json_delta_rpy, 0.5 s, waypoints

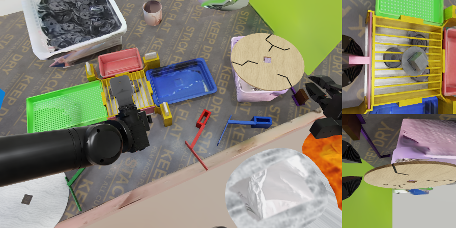R 394 -529 112, 94 -8 -33, 32 -9 94, 21. L 495 28 35, 49 -3 -87, -7 -100 0, 12. Camera 169 21 705, 41 -15 -90, -34 -94 0

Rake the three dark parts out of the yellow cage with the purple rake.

{"right": {"position": {"x": -2.1, "y": 4.3, "z": 1.8}, "rotation": {"roll": 2.0, "pitch": 13.1, "yaw": -25.3}, "grip": 0.24}, "left": {"position": {"x": 0.0, "y": 0.0, "z": 0.2}, "grip": 0.00}}
